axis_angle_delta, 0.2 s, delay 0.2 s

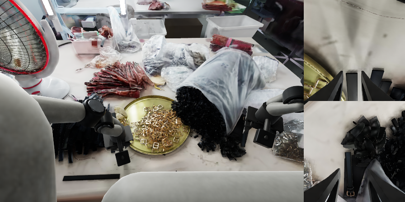R 352 -301 118, -2 2 -100, 50 87 0, 38. L 351 182 17, 0 0 -100, -33 95 0, 25. Base. Camera 63 63 590, 69 -1 -72, -1 -100 1

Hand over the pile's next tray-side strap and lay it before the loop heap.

right position: 0.0 0.0 0.0; gripper: 4.0
left position: 0.0 0.1 -0.5; rotation: -0.32 0.21 -0.93 0.2; gripper: 2.7
base: 0.0 0.0 0.0
